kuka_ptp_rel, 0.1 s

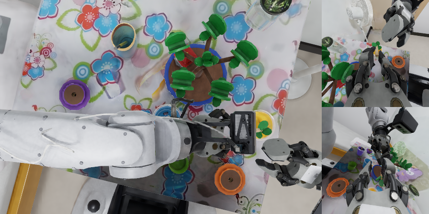R joints -10 -16 -30 -100 -77 -8 -67, 273 -154 244, 1 100 5, 86 -4 51, 27. L joints 34 -54 -7 -118 45 6 -24, 312 -111 227, 29 -85 -45, -96 -28 -8, 8. Camera 281 65 849, 6 0 -100, 24 -97 2

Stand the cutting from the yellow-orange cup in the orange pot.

R: PTP_REL {A1 0.47, A2 -0.57, A3 0.46, A4 -0.09, A5 -1.10, A6 -0.93, A7 -0.41}
R: GRIP(26.6)
L: PTP_REL {A1 2.22, A2 2.09, A3 -0.85, A4 0.92, A5 1.81, A6 -3.48, A7 6.06}
L: GRIP(2.5)
